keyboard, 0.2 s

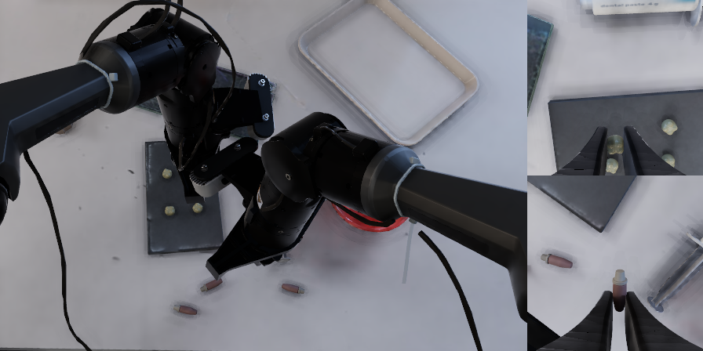R 36 651 192, -12 99 -10, 76 15 63, 8. L -38 651 308, 6 100 -1, 6 -2 -100, 11. Camera 704, 6 91 40, 100 -6 0

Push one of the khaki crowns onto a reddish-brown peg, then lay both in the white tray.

R> d15 r6 s3 x8 L> a6 w5 x7
